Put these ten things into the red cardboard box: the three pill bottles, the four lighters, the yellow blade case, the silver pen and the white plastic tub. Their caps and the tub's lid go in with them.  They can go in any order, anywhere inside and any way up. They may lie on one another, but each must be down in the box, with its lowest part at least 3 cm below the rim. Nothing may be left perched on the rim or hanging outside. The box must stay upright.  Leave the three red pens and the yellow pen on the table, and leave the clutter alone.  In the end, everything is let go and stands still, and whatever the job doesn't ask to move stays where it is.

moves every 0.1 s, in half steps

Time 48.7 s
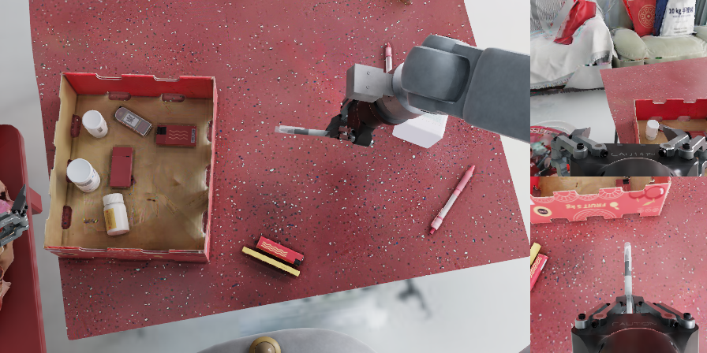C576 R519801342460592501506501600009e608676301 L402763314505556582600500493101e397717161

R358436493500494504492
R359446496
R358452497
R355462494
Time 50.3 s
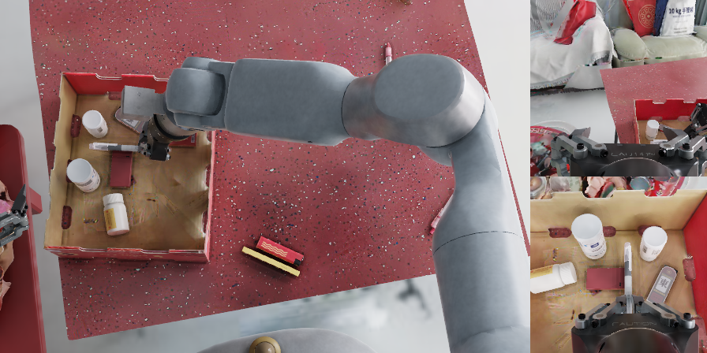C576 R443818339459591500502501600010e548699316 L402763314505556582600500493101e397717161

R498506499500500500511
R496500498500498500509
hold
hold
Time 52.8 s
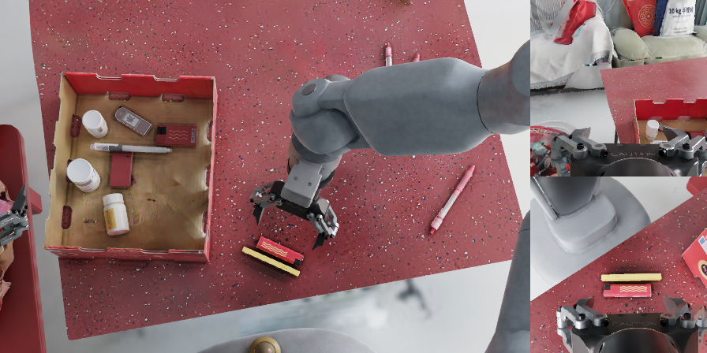C576 R506813299484591461408501540097e580679315 L402763314505556582600500493101e397717161

R501506498
hold
hold
R495516491
R493528486500502500500
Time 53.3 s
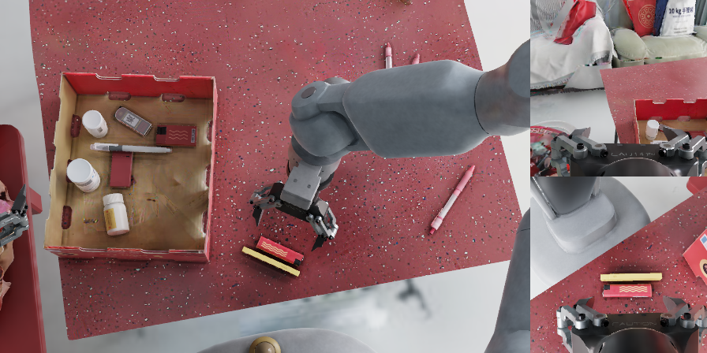C576 R505815298483591461409500540097e579681315 L402763314505556582600500493101e397717161

R491538479
R493544480
R496534483
R498522490
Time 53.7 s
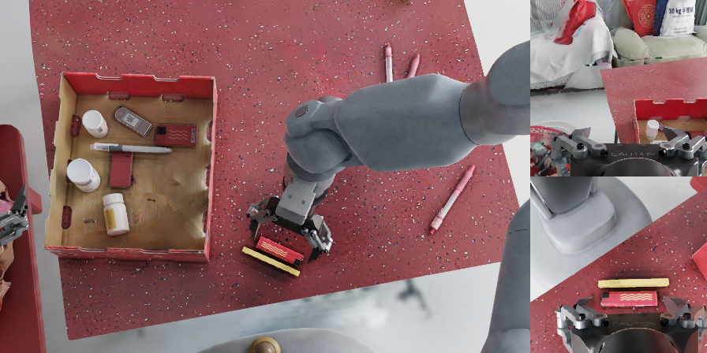C576 R504822294484591461409501541097e577686316 L402763314505556582600500493101e397717161

R498510499500502500468
R500504500500502500468e508510497
R500500500500500500476
R501500498500500500487
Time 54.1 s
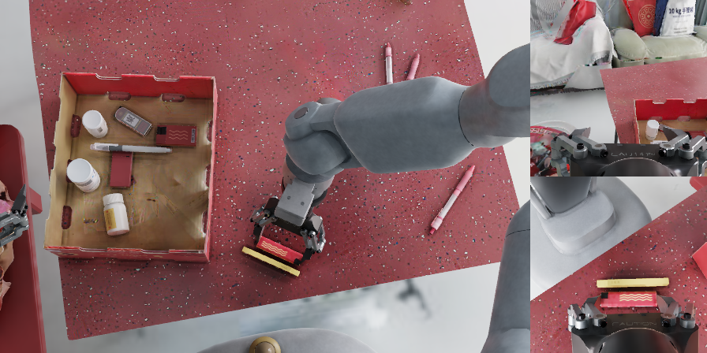C576 R504823294483591461409501541078e577687315 L402763314505556582600500493101e397717161

R501500498500500500487
R501500498500500500487
R501486498
R500472500
R493432506500504500490
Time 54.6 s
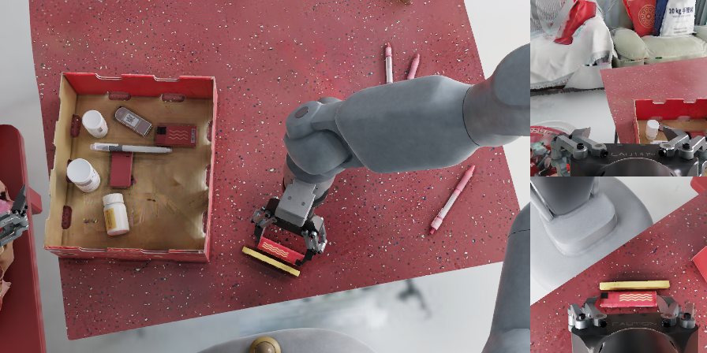C576 R504819294484591461409501541078e579685315 L402763314505556582600500493101e397717161

R488402508502508501490
R454390522502522501490e541456489
R429392529499536502490e532474490
R400412538500550504490
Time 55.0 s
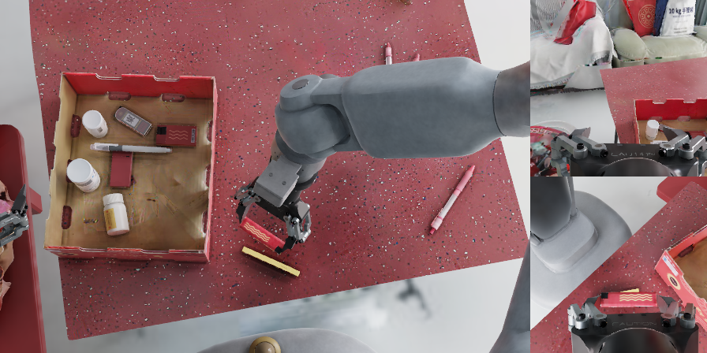C576 R494799299476591466420502560078e584678314 L402763314505556582600500493101e397717161

R389434547502558501490
R378462549502560501490
R373480551501562503490e465556507
R378506549499564502490e455578505
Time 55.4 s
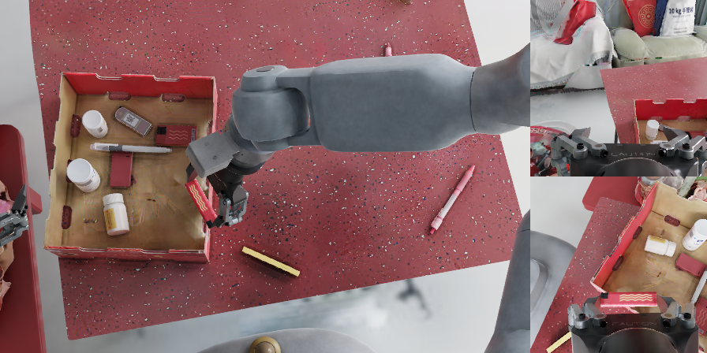C576 R469792310464591481455500589078e578684315 L402763314505556582600500493101e397717161

R377520546497566501490
R387550542497560501490
R397570540499554502490
R433590526498538499490e419546497
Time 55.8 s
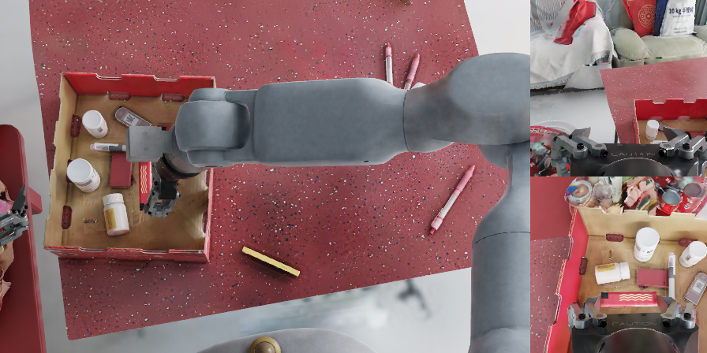C576 R447802319458591497494501600078e564699315 L402763314505556582600500493101e397717161

R460596518501522498490e434544492
R489590515501512498490
R498574504
R503548503
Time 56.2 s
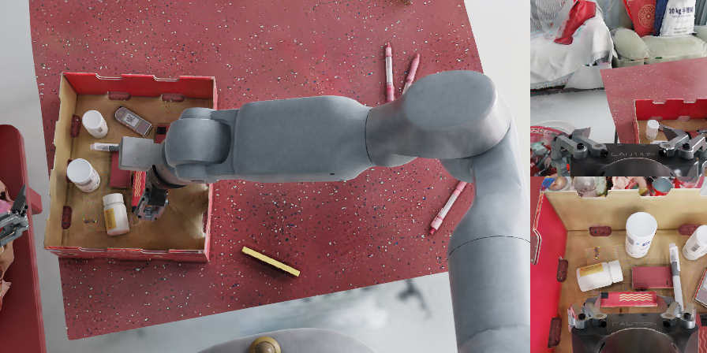C576 R443818321458591500502501600078e556706313 L402763314505556582600500493101e397717161

R502532501e480496502
R500514500500500500514e480482507
R502504505501500498510
R500498506500500500508
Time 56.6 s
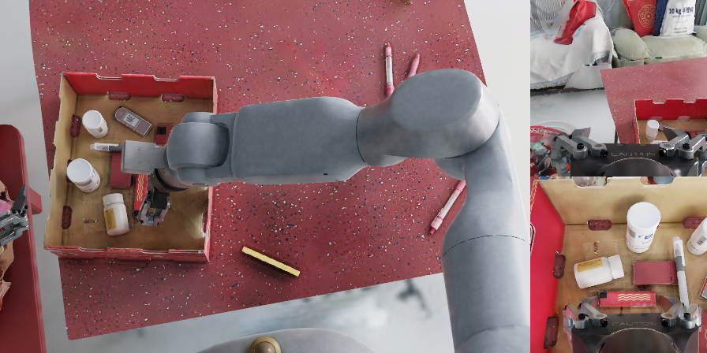C576 R444821321458591500502501600087e553705314 L402763314505556582600500493101e397717161

hold
hold
hold
hold
hold
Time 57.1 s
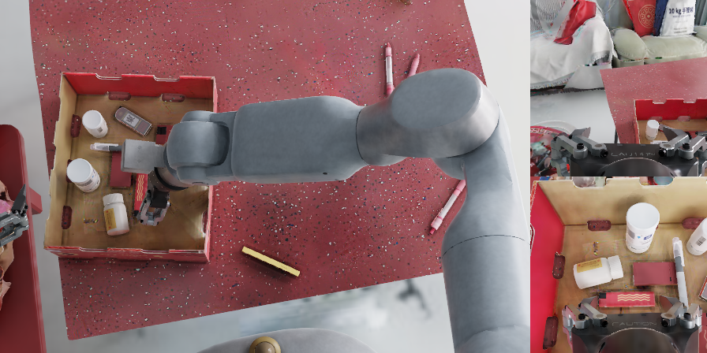C576 R444821321458591500502501600088e553704314 L402763314505556582600500493101e397717161

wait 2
R500486500
R500472500
R508436497501502498500
R518408494e531436519
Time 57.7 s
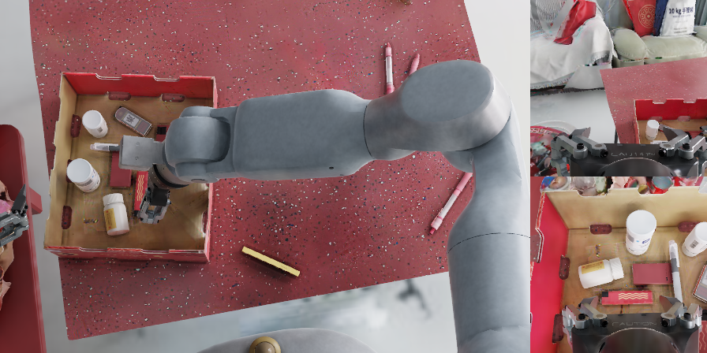C576 R445813320459591500503501600088e557700315 L402763314505556582600500493101e397717161

R538392477501506498500e556426517
R566398467502512494500
R590422444499514493476
R599438435498516495476e580436496
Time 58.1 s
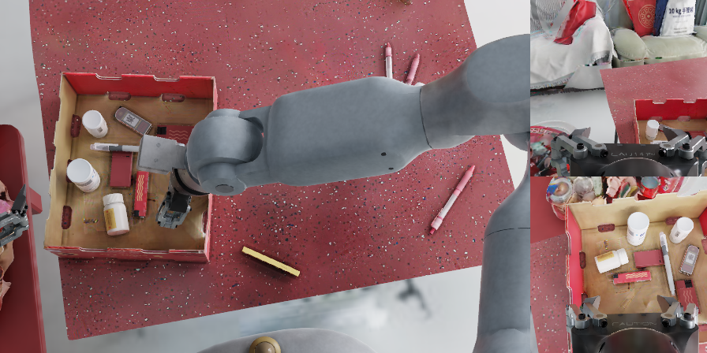C576 R459795314463593505514501599075e570688317 L402763314505556582600500493101e397717161

R613468430497518492460
R616486429498518490473
R617510427496518490469
R614524424495518491481e564490477
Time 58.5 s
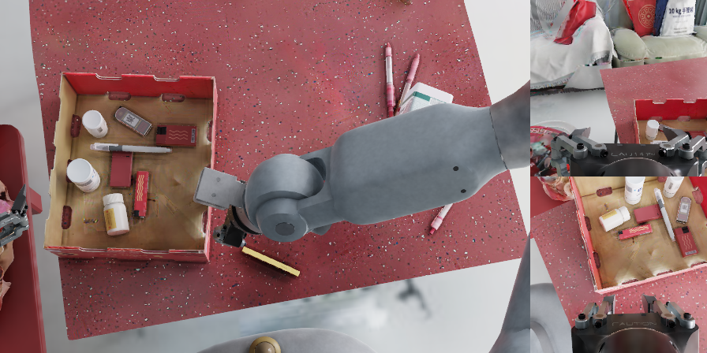C576 R483794302470595509528500596034e586684313 L402763314505556582600500493101e397717161

R607546430495518491489e550494479
R601556440497516492500
R575566455496512494500
R552570463495508496500e499520497
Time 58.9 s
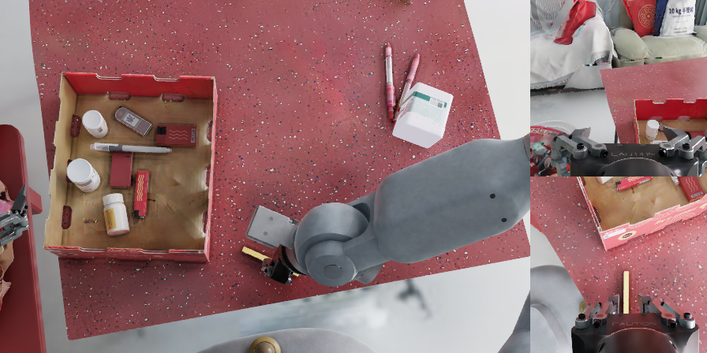C576 R500805292475596509538501592028e594686309 L402763314505556582600500493101e397717161

R524552484e479506509
R514536493
R501514503
R503506497
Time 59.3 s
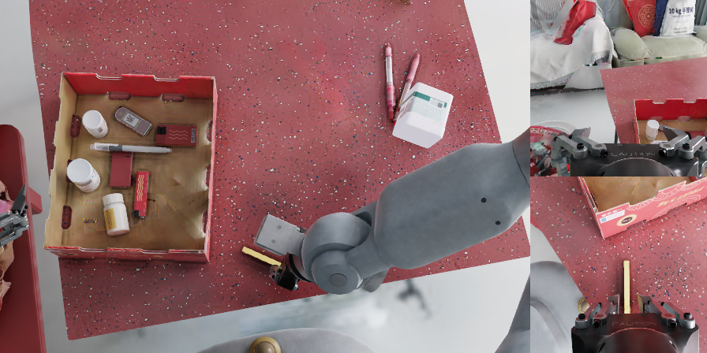C576 R502811291476597509539501592028e591687310 L402763314505556582600500493101e397717161

R501502498
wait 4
R496516498
R494530500
R493542501
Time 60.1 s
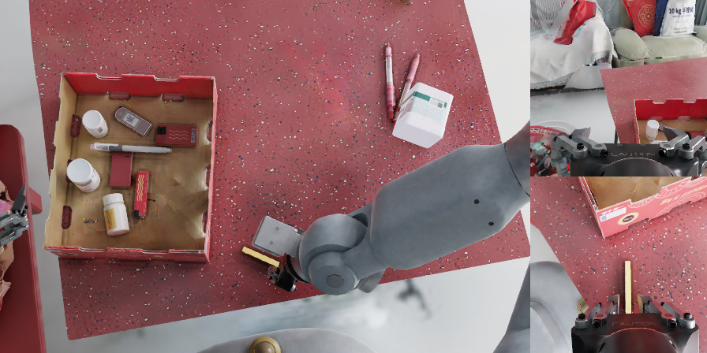C576 R501815291476597509539501592028e589689311 L402763314505556582600500493101e397717161

R491548505e466522510
R494536504e468514510
R497522503
R500510500499502497473
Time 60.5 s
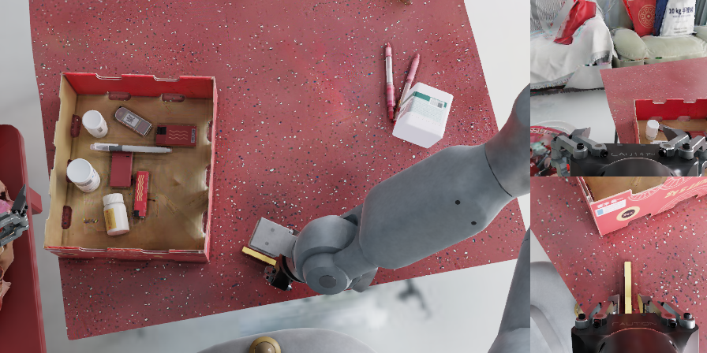C576 R500821292476597509539501592023e585692312 L402763314505556582600500493101e397717161

R498506499498502499472
R497500501500500500482
R499500502500500500493
R500500500500500500493
R500500500500500500493
R499484502
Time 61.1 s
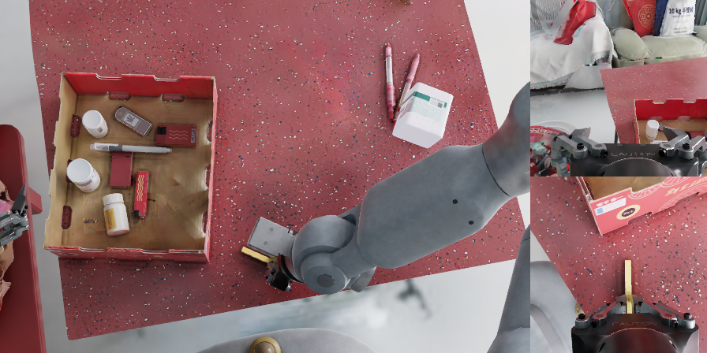C576 R500821292477597508539501592008e585691312 L402763314505556582600500493101e397717161

R499468502
R491424505502498501493
R484392506
R452374517501490503493
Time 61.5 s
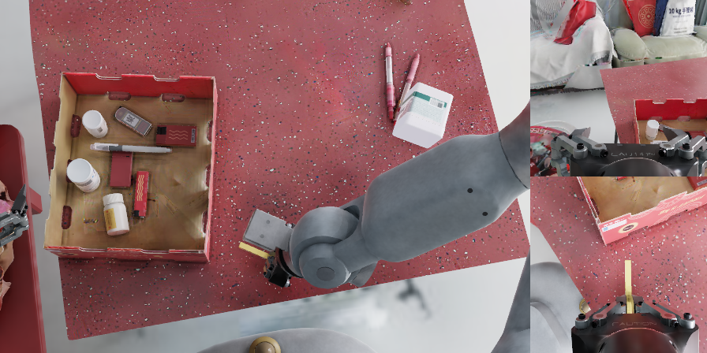C576 R498806292478597508538502593008e586682313 L402763314505556582600500493101e397717161

R431376525501484503493
R399398540503476503493e426412526
R381426546503470503493e397420529
R370466558506468502493
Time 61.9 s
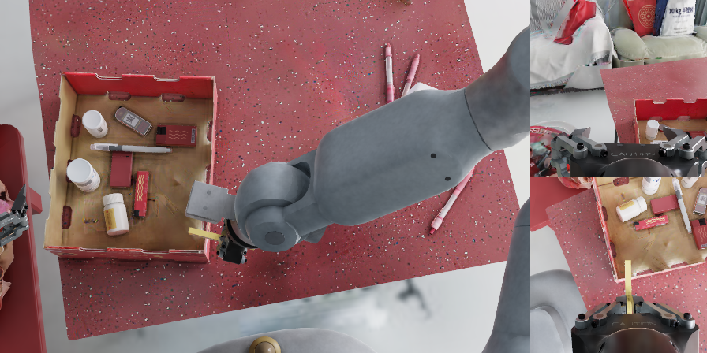C576 R478789298475597502520503598008e572669317 L402763314505556582600500493101e397717161

R365496563504470500493
R383542553503476499493
R400576547502480501493e382530503
R452606526500490500493e414548499
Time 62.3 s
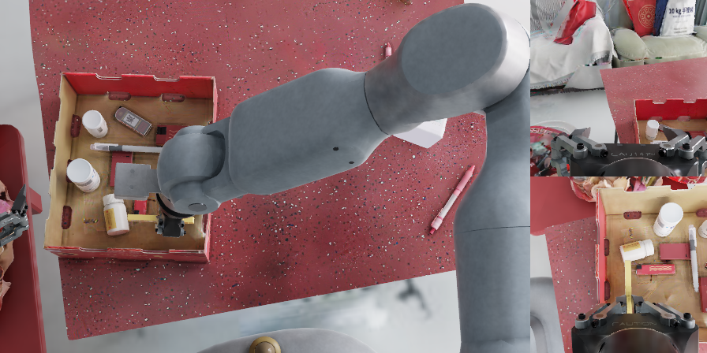C576 R456799306474597499502502600008e550672319 L402763314505556582600500493101e397717161

R488614519
R507604503
R502582496
R499550502
